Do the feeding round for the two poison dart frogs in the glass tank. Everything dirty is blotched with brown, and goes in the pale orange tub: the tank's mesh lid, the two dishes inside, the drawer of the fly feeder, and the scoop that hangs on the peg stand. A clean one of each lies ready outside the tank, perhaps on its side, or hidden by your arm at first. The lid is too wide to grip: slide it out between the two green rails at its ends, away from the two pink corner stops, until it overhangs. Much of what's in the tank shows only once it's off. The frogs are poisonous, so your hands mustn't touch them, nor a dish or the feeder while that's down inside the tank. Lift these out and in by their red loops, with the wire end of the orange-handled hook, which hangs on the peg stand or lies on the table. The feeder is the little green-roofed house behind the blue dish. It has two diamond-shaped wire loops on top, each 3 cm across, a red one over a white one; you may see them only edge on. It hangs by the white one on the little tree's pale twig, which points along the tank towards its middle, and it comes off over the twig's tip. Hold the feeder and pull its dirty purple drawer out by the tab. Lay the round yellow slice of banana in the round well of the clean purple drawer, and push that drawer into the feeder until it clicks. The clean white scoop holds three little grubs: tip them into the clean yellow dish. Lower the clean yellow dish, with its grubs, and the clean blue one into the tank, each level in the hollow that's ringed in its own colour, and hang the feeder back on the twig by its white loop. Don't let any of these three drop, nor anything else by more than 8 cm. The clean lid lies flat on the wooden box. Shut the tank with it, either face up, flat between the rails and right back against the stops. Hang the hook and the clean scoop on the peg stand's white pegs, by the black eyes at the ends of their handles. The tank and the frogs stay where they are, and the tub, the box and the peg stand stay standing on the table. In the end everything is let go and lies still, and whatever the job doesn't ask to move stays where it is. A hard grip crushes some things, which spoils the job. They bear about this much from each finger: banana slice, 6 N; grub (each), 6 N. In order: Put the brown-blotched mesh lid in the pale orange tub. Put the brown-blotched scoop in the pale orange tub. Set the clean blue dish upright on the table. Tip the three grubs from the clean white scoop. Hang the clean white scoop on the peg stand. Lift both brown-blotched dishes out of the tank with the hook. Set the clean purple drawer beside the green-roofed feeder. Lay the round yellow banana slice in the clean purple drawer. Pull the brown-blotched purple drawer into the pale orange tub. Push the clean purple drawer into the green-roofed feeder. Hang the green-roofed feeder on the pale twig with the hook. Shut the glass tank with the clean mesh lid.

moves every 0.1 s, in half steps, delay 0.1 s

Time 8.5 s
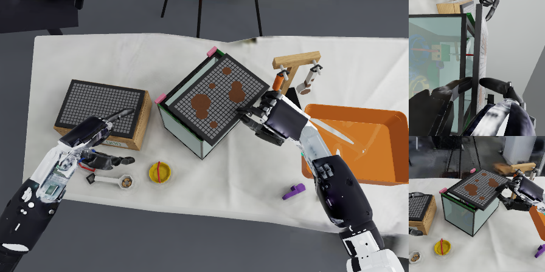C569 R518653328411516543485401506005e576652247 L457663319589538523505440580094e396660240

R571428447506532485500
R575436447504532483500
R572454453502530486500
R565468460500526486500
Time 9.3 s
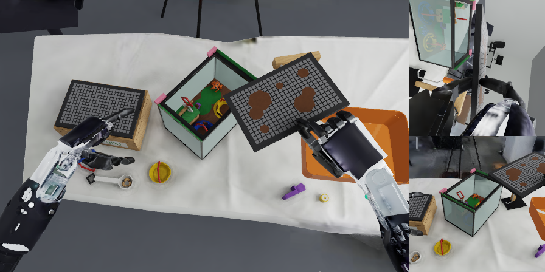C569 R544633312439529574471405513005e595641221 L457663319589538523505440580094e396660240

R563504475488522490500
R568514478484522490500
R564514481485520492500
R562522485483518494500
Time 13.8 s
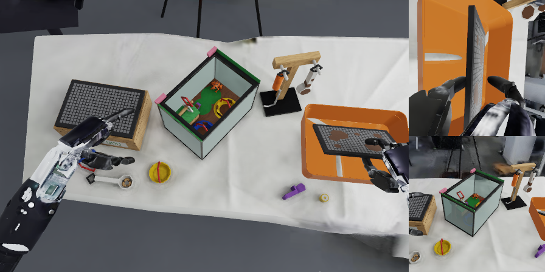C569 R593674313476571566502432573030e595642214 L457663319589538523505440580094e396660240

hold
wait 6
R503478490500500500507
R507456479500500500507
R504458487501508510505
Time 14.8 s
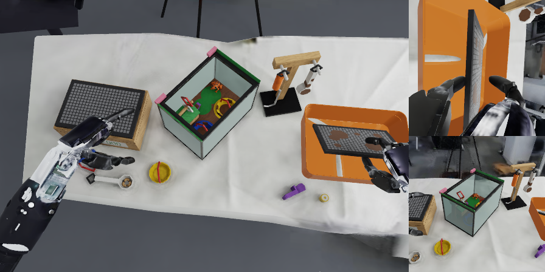C569 R592673312475570566502432573035e595641214 L457663319589538523505440580094e396660240

R492470503503514520500
R479484519504516528500
R472492528505518532500
R469494535507518533500
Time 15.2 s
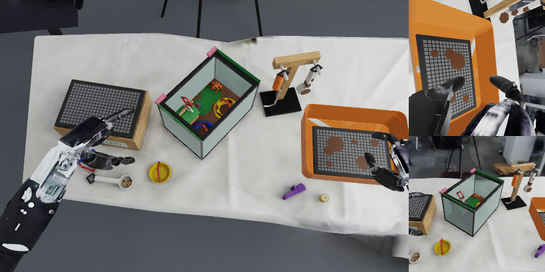C569 R591665313472565571520432570036e595642213 L457663319589538523505440580094e396660240

R467492535507518533500
R467492535507518533500
R467492535507518533500
R469490535507518535496
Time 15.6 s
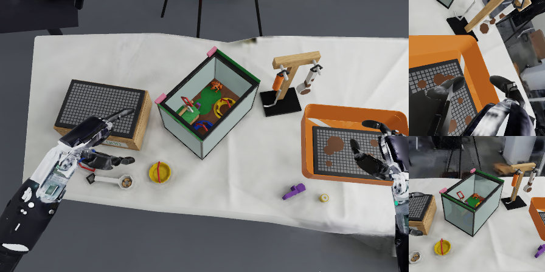C569 R585664320468554578545437563036e590650217 L457663319589538523505440580094e396660240

R469490535507518535500
R469492535507518533500
R466492533507518533500
R467492535507518533500
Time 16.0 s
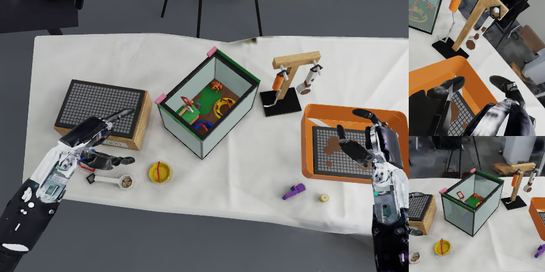C569 R579662327467542585568448552036e584657222 L457663319589538523505440580094e396660240

R467492535507518533500
R469492535507518535500
R469492535507516535500
R467492535507518533500
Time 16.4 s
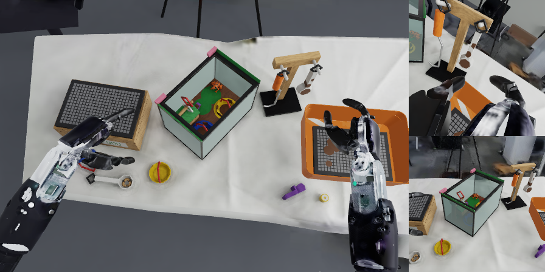C569 R573661334471530591585464539036e575663228 L457663319589538523505440580094e396660240

R466492533507518533500
R477496520503510522500
R482496517503508518500
R485494520503510520500
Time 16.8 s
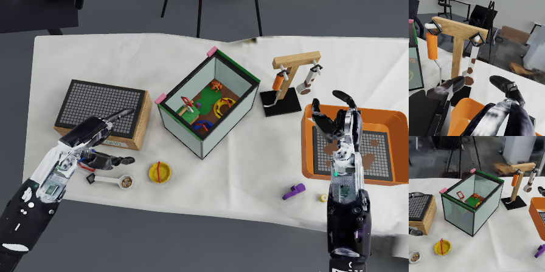C569 R568659340475522594594480529036e566667233 L457663319589538523505440580094e396660240

R479496521503510520500
R486498514504508514500
R487498510504506512500
R491498509501504510500
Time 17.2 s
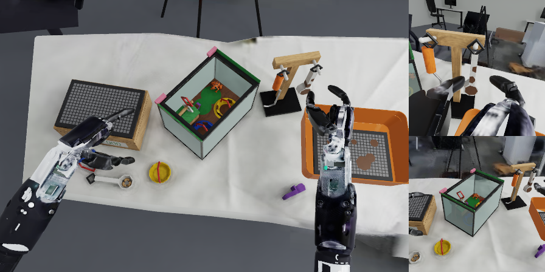C569 R565658343480517596597490522036e560669236 L457663319589538523505440580094e396660240

R491498509501504510500
R493498509501504508500
R491500509501504508500
R491498509501506510500
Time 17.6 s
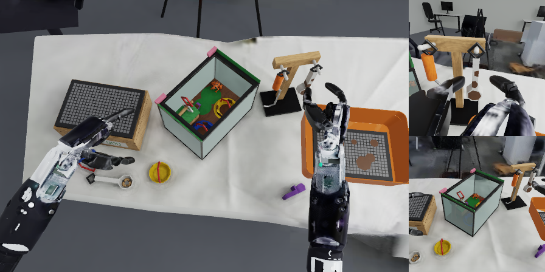C569 R563658345481515597598495519036e557669238 L457663319589538523505440580094e396660240

R493500507501504508500
R494500503
hold
hold
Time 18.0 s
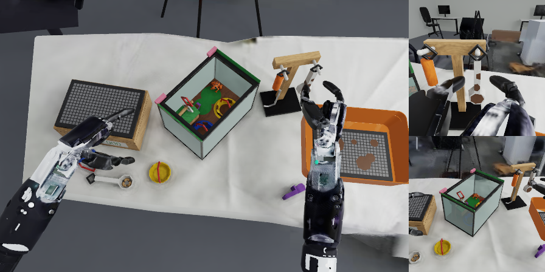C569 R562658346483513598599499517036e555669240 L457663319589538523505440580094e396660240

hold
R498502512
R497504521
R495502523
R497500519
R496500515
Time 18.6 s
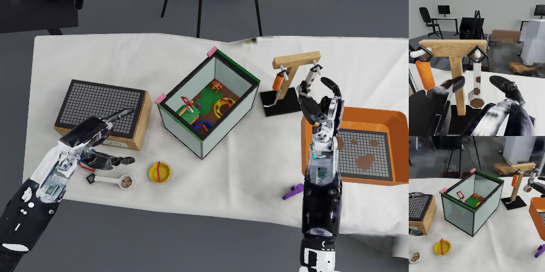C569 R562658349483513598599499517036e555668242 L457663319589538523505440580094e396660240

R498500512
R497502510
R497502510
R498502512
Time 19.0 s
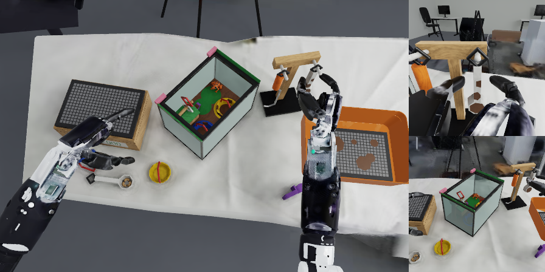C569 R561659352483513598599499517036e554667244 L457663319589538523505440580094e396660240

R499500508
hold
hold
R500500502500500500465
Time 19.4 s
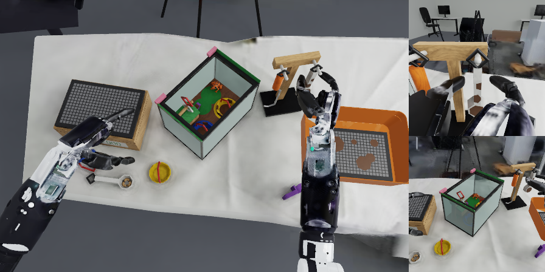C569 R561659353483513598599499517036e554666246 L457663319589538523505440580094e396660240

R500500500500500500465
R500500500500500500492
hold
hold
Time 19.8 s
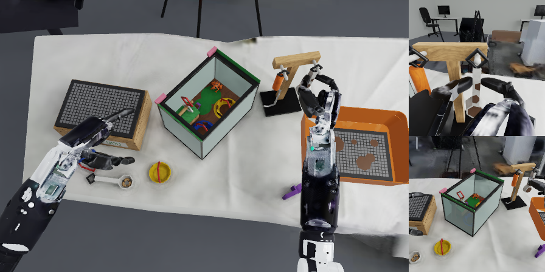C569 R561659353483513598599499517009e554666246 L457663319589538523505440580094e396660240

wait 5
R500494500
R500488500
R500490500
R500494500
R502494486
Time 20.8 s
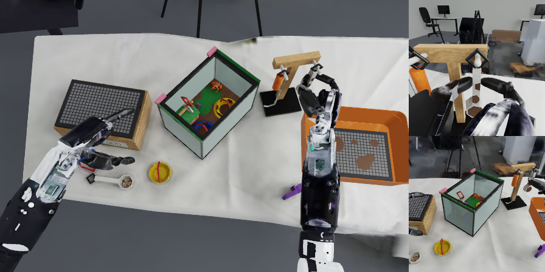C569 R561658353483513598599500517009e554666246 L457663319589538523505440580094e396660240

R504492473
R505498479
R505498481
R505496479
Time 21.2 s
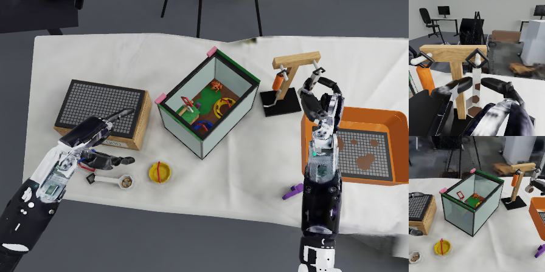C569 R561656349483513598599500517009e554668243 L457663319589538523505440580094e396660240

R507498479
R504500485
R504500487
R504498487
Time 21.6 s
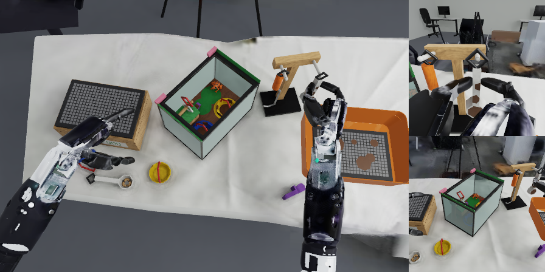C569 R562656346483513598599500517009e555669240 L457663319589538523505440580094e396660240

R504498487
R503498490
R503500490
R503500490
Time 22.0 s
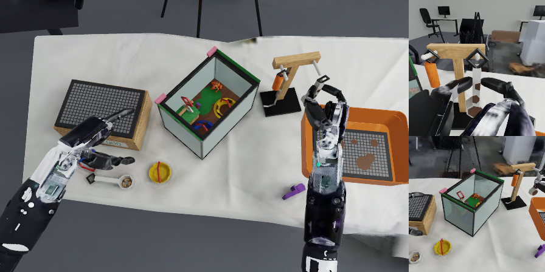C569 R563655344483513598599500517009e555670238 L457663319589538523505440580094e396660240

R503500493
hold
hold
hold
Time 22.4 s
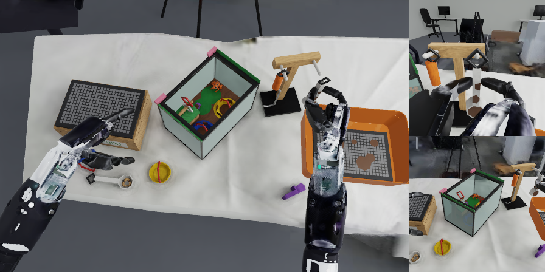C569 R563655343483513598599500517009e556670237 L457663319589538523505440580094e396660240

R505502495498490488497
R507504493497480478497
R515508492496476472497
R517508491496474472497
R519510489496476470497
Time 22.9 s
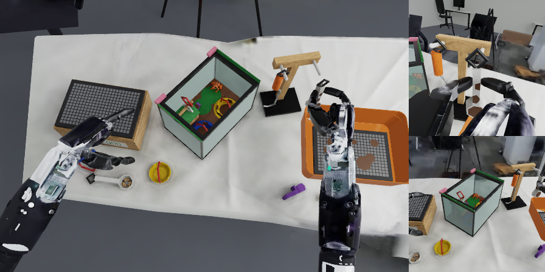C569 R564656342471518594594486532009e564667236 L457663319589538523505440580094e396660240

R519510489498476470497
R519510489498474472497
R519508489496474472497
R519506491496476470497
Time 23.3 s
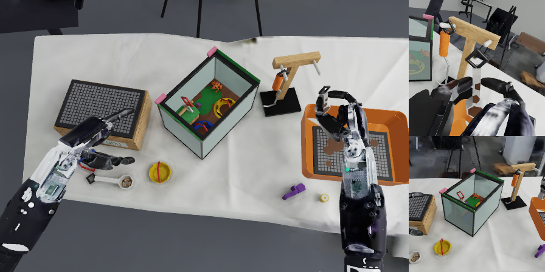C569 R567659339458527586581469549009e574662234 L457663319589538523505440580094e396660240

R519506491498476470497
R519506489498474472497
R521506489498474472497
R521508489498474472497
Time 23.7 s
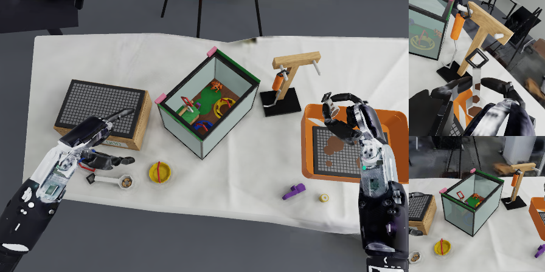C569 R569660337450537578565457562009e580657234 L457663319589538523505440580094e396660240

R521508489498474472497
R523508489498476470497
R523508489498476470497
R522508487496474472497
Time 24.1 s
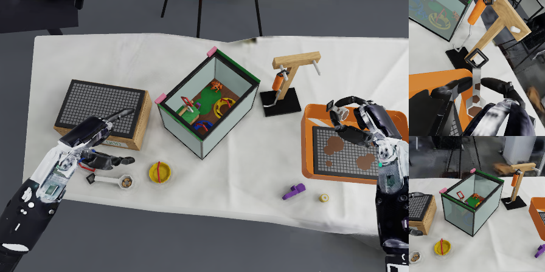C569 R574663334444551565539447575009e586650235 L457663319589538523505440580094e396660240

R524508486496474472497
R526508486498474472497
R524510486498474472497
R524510486498476472497
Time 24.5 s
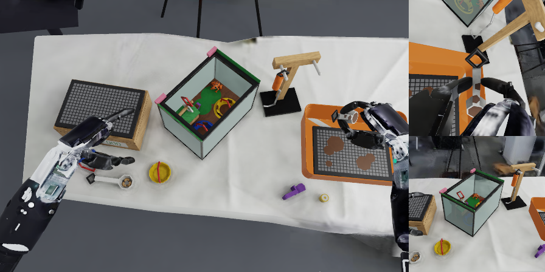C569 R578666330444564553512443582009e589644237 L457663319589538523505440580094e396660240

R526510486498476472497
R528510484498474472497
R526510484498474472497
R526510484498474474497
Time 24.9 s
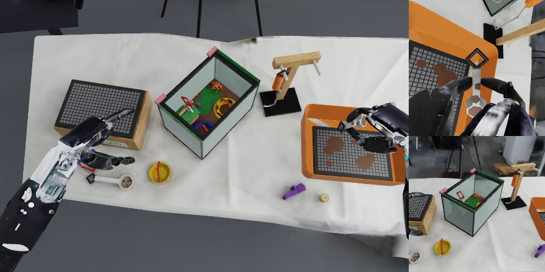C569 R583669327449576541485446582009e591640239 L457663319589538523505440580094e396660240

R528512484498474474497
R530512482498476472497
R528512482498476472497
R528514482498474472497
